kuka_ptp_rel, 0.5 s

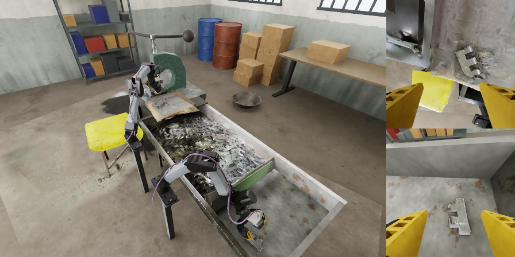R joints -51 131 67 25 22 23, 283 -701 91, 15 -79 -59, -99 -13 -8, 92. L joints 42 127 137 -87 0 30, 344 559 311, 17 15 -97, 22 -97 -11, 93. Camera -211 -860 1067, 44 65 -62, 83 -56 0

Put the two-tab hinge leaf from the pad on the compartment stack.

R: PTP_REL {A1 -0.12, A2 -0.56, A3 -0.72, A4 -1.33, A5 -0.41, A6 0.04}
R: GRIP(92.6)
L: GRIP(93.0)
